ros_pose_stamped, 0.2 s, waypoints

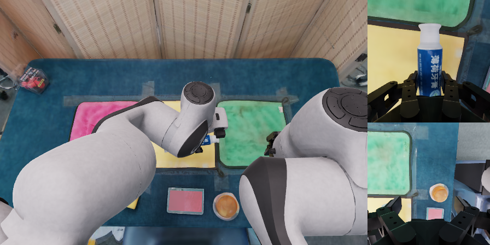R 330 -251 289, -2 -3 -100, -100 -2 2, 85. L 481 -71 88, -1 0 -100, -99 -11 1, 35. Camera 210 -47 859, 41 2 -91, 0 -100 -2
right_pose: {position: {x: 0.3303, y: -0.2505, z: 0.2889}, orientation: {x: 0.714, y: -0.700, z: 0.004, w: 0.017}}
right_gripper: {position: 0.0849}
left_pose: {position: {x: 0.4814, y: -0.0708, z: 0.0881}, orientation: {x: 0.746, y: -0.666, z: -0.002, w: 0.002}}
left_gripper: {position: 0.0350}

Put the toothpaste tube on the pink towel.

left_pose: {position: {x: 0.4855, y: -0.0519, z: 0.0969}, orientation: {x: 0.745, y: -0.667, z: -0.001, w: 0.000}}
left_gripper: {position: 0.0002}
